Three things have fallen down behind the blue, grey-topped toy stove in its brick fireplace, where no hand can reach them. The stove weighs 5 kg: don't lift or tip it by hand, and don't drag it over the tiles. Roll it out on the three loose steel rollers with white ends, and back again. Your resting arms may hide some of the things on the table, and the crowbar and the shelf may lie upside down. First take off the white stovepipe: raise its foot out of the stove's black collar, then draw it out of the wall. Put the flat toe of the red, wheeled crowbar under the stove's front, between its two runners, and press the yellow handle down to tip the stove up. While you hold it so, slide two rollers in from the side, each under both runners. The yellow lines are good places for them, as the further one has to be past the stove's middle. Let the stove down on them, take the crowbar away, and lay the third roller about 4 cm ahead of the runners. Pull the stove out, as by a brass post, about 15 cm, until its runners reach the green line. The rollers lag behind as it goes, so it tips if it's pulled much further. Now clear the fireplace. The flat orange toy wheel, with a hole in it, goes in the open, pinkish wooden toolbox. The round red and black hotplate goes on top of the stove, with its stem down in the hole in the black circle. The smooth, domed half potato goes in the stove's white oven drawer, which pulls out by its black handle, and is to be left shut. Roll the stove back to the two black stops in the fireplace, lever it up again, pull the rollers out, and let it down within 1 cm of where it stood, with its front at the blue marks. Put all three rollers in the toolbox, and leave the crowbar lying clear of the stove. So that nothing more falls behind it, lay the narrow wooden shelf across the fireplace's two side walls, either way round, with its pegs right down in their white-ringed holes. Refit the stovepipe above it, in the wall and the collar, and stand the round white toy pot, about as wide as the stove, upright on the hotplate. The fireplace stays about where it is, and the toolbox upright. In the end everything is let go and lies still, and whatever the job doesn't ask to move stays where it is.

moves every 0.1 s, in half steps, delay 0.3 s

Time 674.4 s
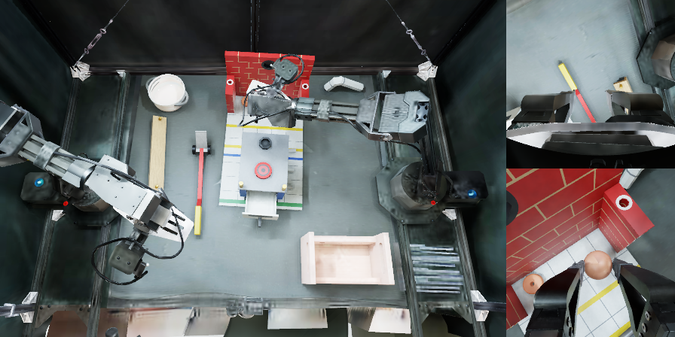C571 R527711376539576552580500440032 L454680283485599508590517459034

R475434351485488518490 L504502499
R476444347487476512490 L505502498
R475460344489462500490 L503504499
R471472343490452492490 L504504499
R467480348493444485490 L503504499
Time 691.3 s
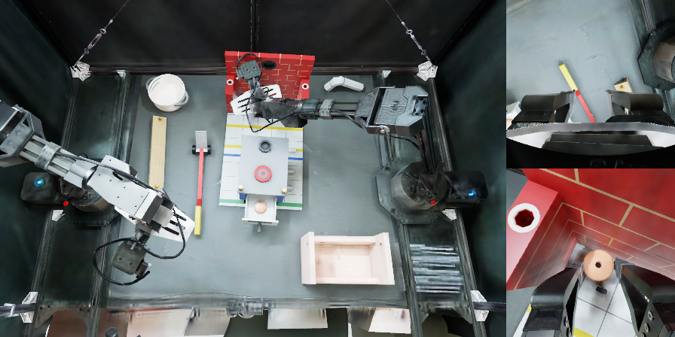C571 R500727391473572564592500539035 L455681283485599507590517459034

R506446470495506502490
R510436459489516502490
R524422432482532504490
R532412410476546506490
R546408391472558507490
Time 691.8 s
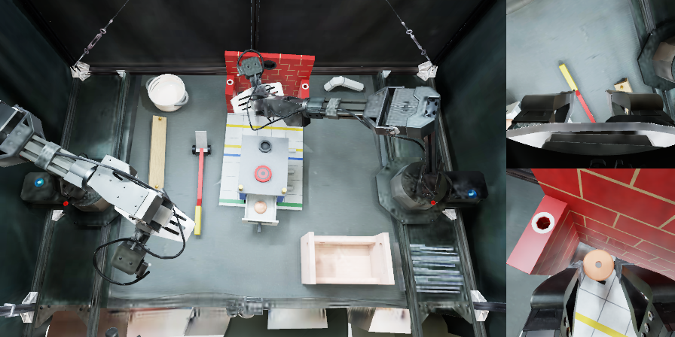C571 R502720387476574563594501534035 L455681283485599507590517459034

R555410384470562506490
R561420377468562506490
R564426374468560506490
R569434374470554506490
R572442371473548505490
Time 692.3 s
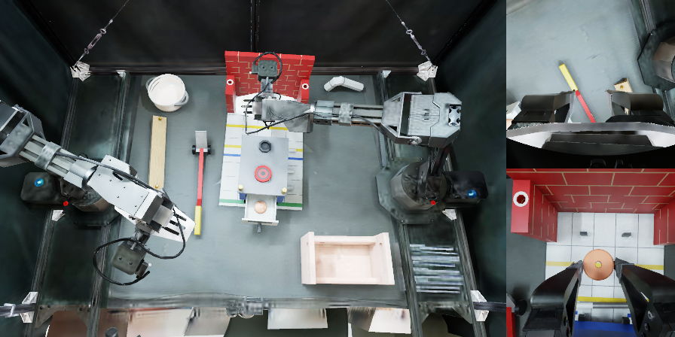C571 R512707368498585553600505495035 L455681283485599507590517459034

R574454369475538506490
R575462368475532504490
R575470368480520503490
R578478366482512502490
R576486366484502503490
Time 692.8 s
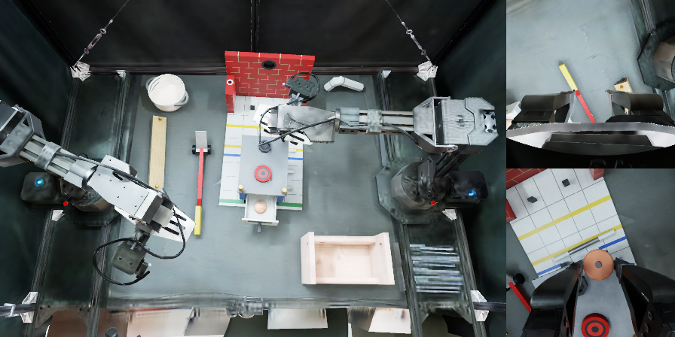C571 R529695338512595530588504453035 L455681283485599507590517459034

R576494366485494501490
R573504367487484500490
R573512367492476499490
R569518367496468499490
R568524369499462497490
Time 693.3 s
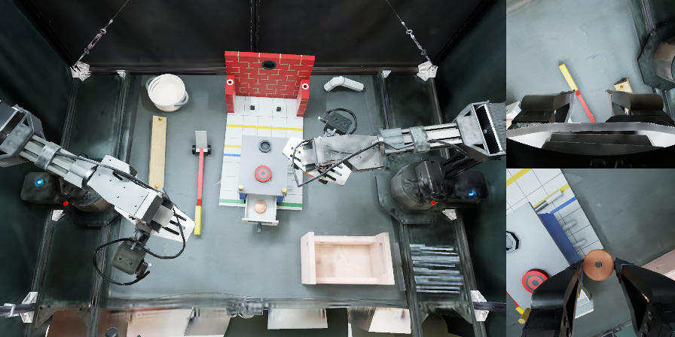C571 R545692310511598519587500450035 L455681283485599507590517459034

R562534374506456496490
R559542377508454494490
R553550389510456497490
R549554399510458497490
R537558422508468496490
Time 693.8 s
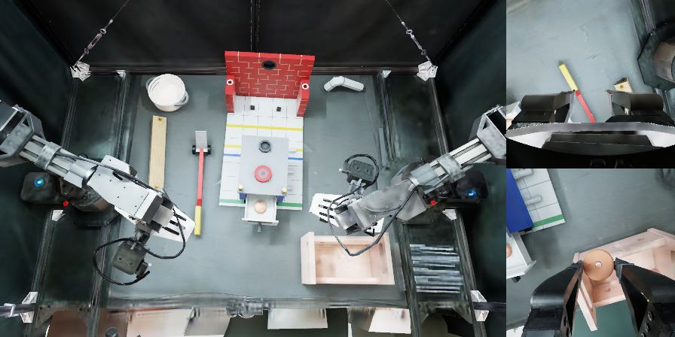C571 R558697282505598521597500476035 L455681283485599507590517459034

R529560442507476498490
R517556470505488498490
R508550488504494499490
R505536498
R506528502
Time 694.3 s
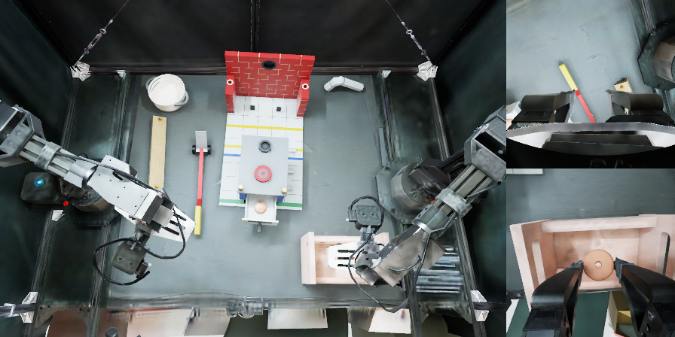C571 R564707266500597525600500498035 L455681283485599507590517459034

R506516502
R506512500
R506508502
R508508503
R506508500
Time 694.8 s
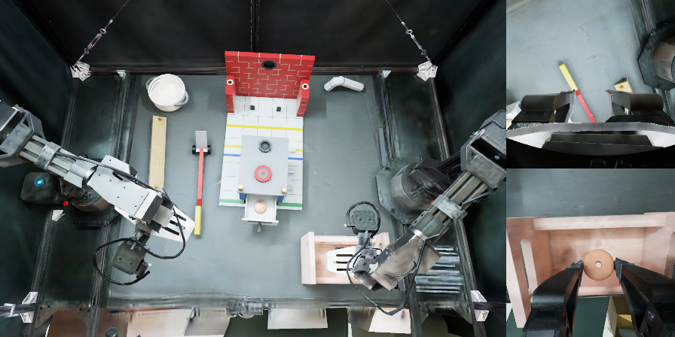C571 R564712265500597526600501499035 L455681283485599507590517459034

R506508500
R506508500
R506506502
R506506500
R506506502
R506508500
R506506500
R508508501
R506506502
R509520499501498496490 L519508494
R512534496500498494490 L538516488
R515554495498498493490 L569526480
R514568497 L592532476503498497500
R510574501 L611540470510492491500
R508572503 L621546465515486486500
R507564505 L626550462519482481500
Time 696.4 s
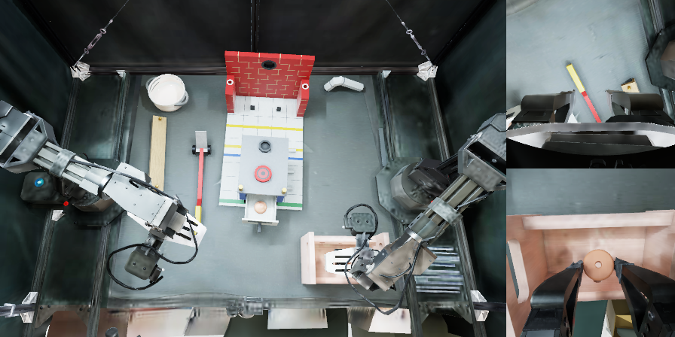C571 R565717265501597524600499499035 L462685280484598508590518460034

R506554506 L627550459522480480500
R506538506 L625552464523478476500
R504526506 L623554470524478475500
R506518506 L610558484522480474500
R504510506 L597558497522480474500
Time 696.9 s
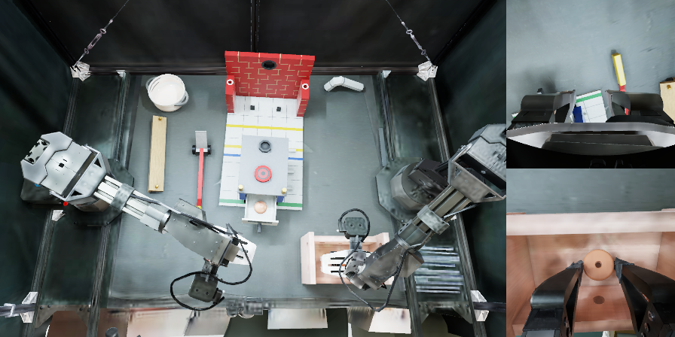C571 R565730264502597524600498500035 L490698273493597522596513477034

R506508506 L569556516516484480500
R506508506 L545554533512490485500
R505506504 L524542539506494489500
R506506506 L515532548503496492500
R506506506 L511516553500498494500
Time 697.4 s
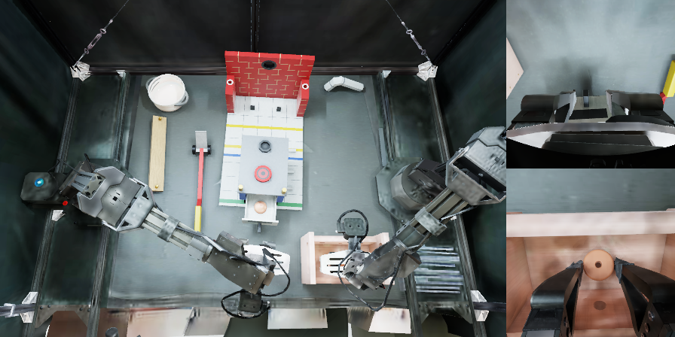C571 R565731264502597524600498500035 L508714273502593536600501490034

R506506506 L509502557500500494500
R502504505 L510482561498500493500
R506506506 L509474563498500493500
R504506506 L508472567498500493500
R506506506 L508474567
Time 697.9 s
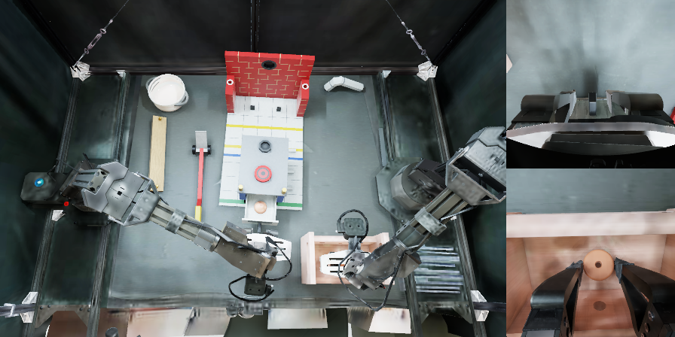C571 R565731264502597524600498500035 L510722284502593537600501491034

R506506506 L508474567
R506506506 L509474558
R506506506 L507474545
R506506506 L506474532
R506506506 L506474519
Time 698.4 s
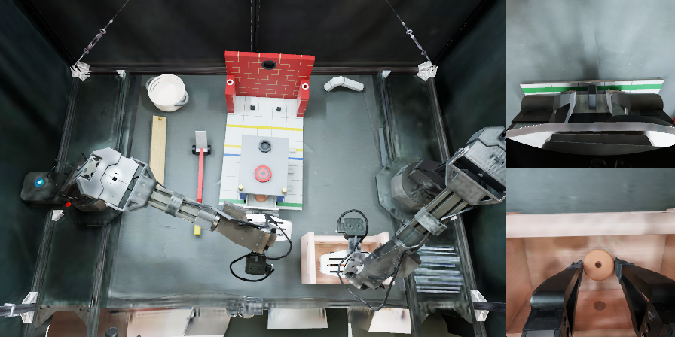C571 R565731264502597524600498500035 L510722295503593536600500491034

R504506506 L505474515
R505506504 L505474515
R505506504 L505474515
R505504504 L505474515
R505504504 L503474514
R504504506 L505474515
R507506505 L505476515
R505504504 L505476517
R505504504 L503474514
